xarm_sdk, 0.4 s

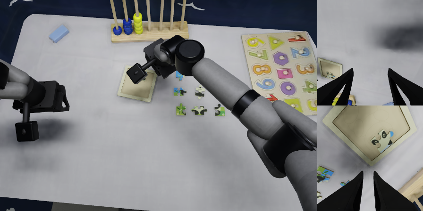R 538 41 39, 10 11 -99, 79 59 14, 18. L 381 311 124, -1 -17 -98, 0 98 -17, 60. Camera 163 34 777, 33 1 -94, 1 -100 -1
right.set_servo_cartesian([538.3, 41.2, 39.4, 171.7, -1.7, 126.8])
right.set_gripper_position(167)
left.set_servo_cartesian([381.2, 310.9, 123.8, -169.9, -0.8, 179.7])
left.set_gripper_position(566)

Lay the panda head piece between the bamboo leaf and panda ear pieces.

right.set_servo_cartesian([536.4, 104.6, 34.3, 180.2, -17.0, 86.9])
right.set_gripper_position(173)
left.set_servo_cartesian([381.2, 310.9, 123.9, -169.9, -0.8, 179.7])
